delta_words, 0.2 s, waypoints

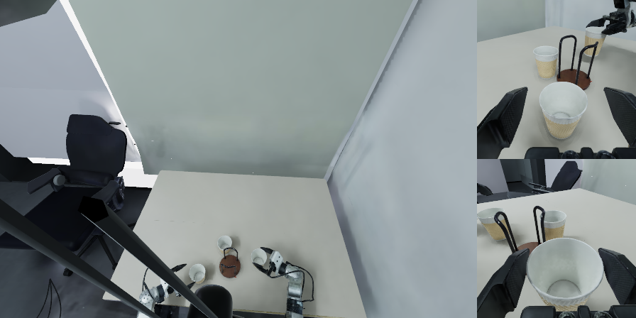R 101 980 349, -84 17 52, 53 1 85, 71. L -205 978 273, 81 17 57, 58 -2 -81, 81. Camera 1106, 1 71 71, 100 -1 0

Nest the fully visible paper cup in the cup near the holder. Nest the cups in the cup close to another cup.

R right 0 close 2 L left 4 down 8 near 4 ccw 1 tipleft 1 open 1
